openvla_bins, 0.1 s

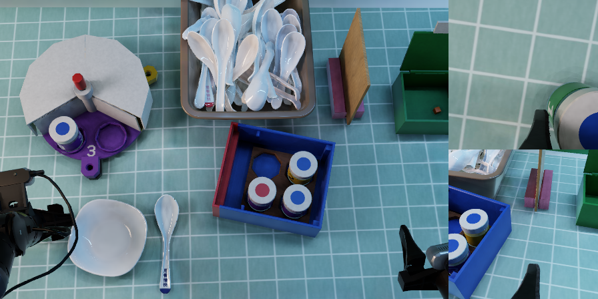R 292 113 853, -17 -66 74, 98 -19 6, 70. L -306 119 993, -6 3 100, 98 -17 6, 59. Camera 1034, 0 -33 -94

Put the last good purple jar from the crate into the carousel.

128 128 128 128 128 128 180 129 125 119 128 128 128 153
